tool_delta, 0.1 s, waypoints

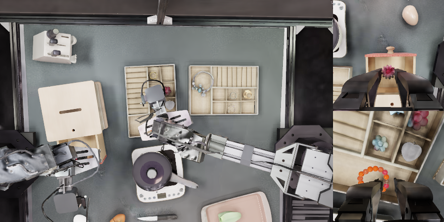R 58 850 -102, 3 100 0, 94 -2 34, 16. L -182 731 -185, 3 97 -25, -99 0 -14, 20. Camera 868, 7 99 -7, 100 -7 0

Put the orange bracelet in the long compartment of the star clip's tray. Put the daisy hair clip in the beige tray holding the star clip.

R489518460501501499499 L500500500500499499480
